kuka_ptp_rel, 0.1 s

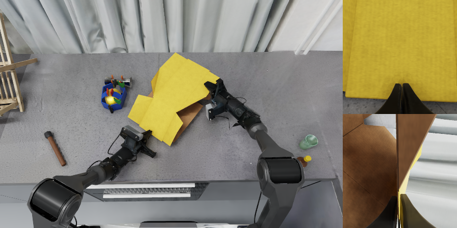R joints 1 114 -73 -58 -40 -50, 541 -158 104, 80 56 -20, 12 19 98, 3. L joints -27 100 -33 14 -40 -9, 370 79 16, 75 -53 -39, -57 -82 1, 0. Camera 6 -14 864, 47 0 -88, 0 -100 0

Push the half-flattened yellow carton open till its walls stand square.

R: PTP_REL {A1 0.76, A2 -0.81, A3 2.16, A4 2.99, A5 -1.71, A6 -2.20}
R: GRIP(0.5)
L: PTP_REL {A1 -0.01, A2 -0.04, A3 -0.04, A4 0.00, A5 0.08, A6 -0.02}
